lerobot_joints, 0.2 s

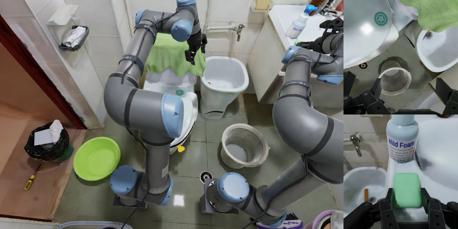R joints -117 -103 -84 -34 112 -18, 640 -595 847, 80 0 -60, 1 -100 0, 48. L joints -99 -107 -67 -89 74 296, 602 -79 769, 7 -30 -95, 79 -57 24, 87. Camera -179 28 1376, 56 2 -83, 6 -100 2
{"right_j1.pos": -116.9, "right_j2.pos": -102.5, "right_j3.pos": -84.0, "right_j4.pos": -33.7, "right_j5.pos": 111.5, "right_j6.pos": -18.0, "right_grip.pos": 55, "left_j1.pos": -98.9, "left_j2.pos": -106.9, "left_j3.pos": -67.2, "left_j4.pos": -89.1, "left_j5.pos": 73.9, "left_j6.pos": 296.4, "left_grip.pos": 100}

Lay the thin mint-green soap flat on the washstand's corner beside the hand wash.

{"right_j1.pos": -116.9, "right_j2.pos": -102.6, "right_j3.pos": -84.4, "right_j4.pos": -33.1, "right_j5.pos": 111.6, "right_j6.pos": -18.1, "right_grip.pos": 9, "left_j1.pos": -98.9, "left_j2.pos": -106.9, "left_j3.pos": -67.2, "left_j4.pos": -89.1, "left_j5.pos": 73.9, "left_j6.pos": 296.4, "left_grip.pos": 100}
